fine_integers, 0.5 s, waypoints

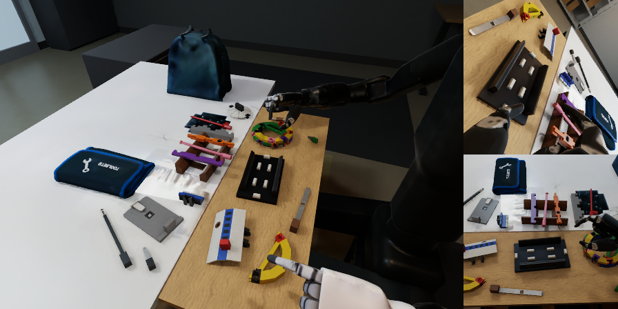R 436 -82 129, 14 86 -49, 62 31 72, 43, tips 9 84 178, 9 148 190, -6 89 119, -24 94 123, -44 99 121. L 305 361 148, 80 -37 -47, 60 41 69, 85, tips -15 78 176, -13 182 177, 3 103 116, 23 104 115, 41 111 118. Camera 312 608 570, 28 -72 -63, -93 -36 0
43623,-8234,12942,-9393,-23578,-14532,4338,881,8444,17766,884,14776,19022,-581,8916,11867,-2408,9410,12327,-4384,9858,12140,30486,36055,14763,12874,16295,2838,8456,-1472,7799,17633,-1338,18234,17668,340,10345,11617,2256,10382,11527,4063,11145,11775

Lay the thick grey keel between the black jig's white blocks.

48334,-7043,9823,-6813,-29900,-10836,4124,880,8437,17767,883,14787,19023,-581,8916,11867,-2408,9410,12327,-4384,9858,12139,30344,36253,14758,13081,16432,2918,8166,-1474,7755,17627,-1339,18240,17666,340,10345,11617,2256,10382,11526,4063,11145,11775
